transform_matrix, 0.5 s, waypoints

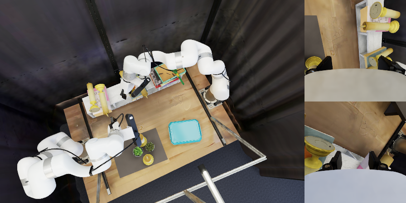R 179 89 290, -24 31 -92, -51 76 39, 53. L -29 214 405, 48 -6 -87, 87 -9 49, 89. Camera -294 112 1481, 29 -13 -95, -41 -91 0
right matrix: -0.823 -0.514 -0.241 0.179 -0.567 0.764 0.308 0.089 0.026 0.390 -0.920 0.290; gripper: 0.053
left matrix: 0.104 0.869 0.483 -0.029 0.995 -0.086 -0.059 0.214 -0.010 0.487 -0.874 0.405; gripper: 0.089

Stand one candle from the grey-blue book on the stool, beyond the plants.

right matrix: -0.965 -0.073 -0.252 0.311 -0.129 0.968 0.214 0.033 0.228 0.239 -0.944 0.245; gripper: 0.054
